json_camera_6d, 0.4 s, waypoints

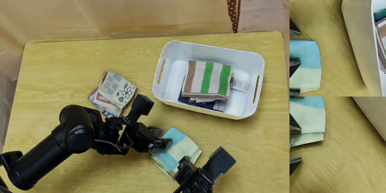R 145 214 786, 19 -8 98, 71 70 -8, 45. L 57 133 829, 73 13 67, 55 48 -69, 44. Camera 860, -20 -27 -94
{"right": {"position": [0.145, 0.214, 0.786], "rotation": [0.675, -0.713, -0.190, 0.713, 0.697, -0.083], "gripper": 0.045}, "left": {"position": [0.057, 0.133, 0.829], "rotation": [0.413, -0.867, -0.280, 0.545, 0.482, -0.686], "gripper": 0.044}}

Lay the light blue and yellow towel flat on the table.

{"right": {"position": [0.145, 0.214, 0.787], "rotation": [0.673, -0.715, -0.191, 0.714, 0.695, -0.083], "gripper": 0.000}, "left": {"position": [0.058, 0.133, 0.831], "rotation": [0.415, -0.866, -0.278, 0.544, 0.481, -0.687], "gripper": 0.000}}
